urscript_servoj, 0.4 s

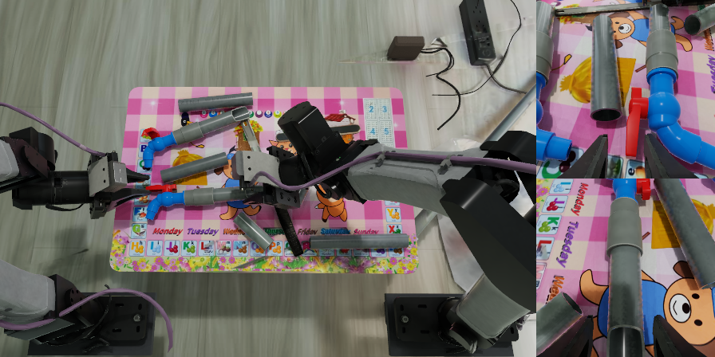R joints 43 111 50 5 -38 -38, 223 40 39, -10 75 -65, 99 8 -6, 38. L joints 20 107 37 -34 59 106, 232 240 33, 16 -85 -50, -98 -20 2, 23. Camera 55 7 715, 27 0 -96, 0 -100 0
servoj([0.7495, 1.9374, 0.8764, 0.0869, -0.6712, -0.6614]) # right
rq_move(146) # right
servoj([0.3417, 1.8737, 0.6389, -0.5970, 1.0242, 1.8515]) # left
rq_move(188) # left

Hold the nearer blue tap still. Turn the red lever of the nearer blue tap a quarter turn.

servoj([0.7460, 1.9907, 0.8808, 0.0939, -0.6666, -0.6677]) # right
rq_move(147) # right
servoj([0.3367, 1.9198, 0.6273, -0.5526, 1.0227, 1.8407]) # left
rq_move(191) # left
